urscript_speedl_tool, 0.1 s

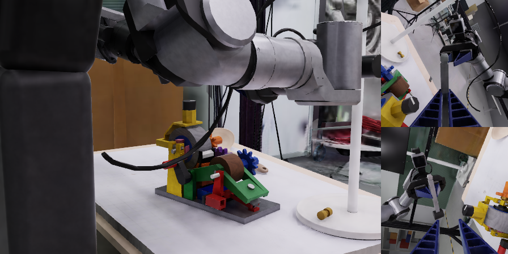R 69 119 1052, -48 10 87, 33 94 7, 28. L -8 104 1150, 70 14 -70, -26 -86 -43, 10. Camera 385, 0 21 98, 100 0 0

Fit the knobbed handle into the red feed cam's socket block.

speedl(in_tool([0.000, 0.000, 0.000, 0.00, 0.00, 0.00]), a=5) # right
rq_move(186) # right
speedl(in_tool([0.020, -0.010, 0.054, -0.13, 0.07, -0.14]), a=5) # left
rq_move(255) # left
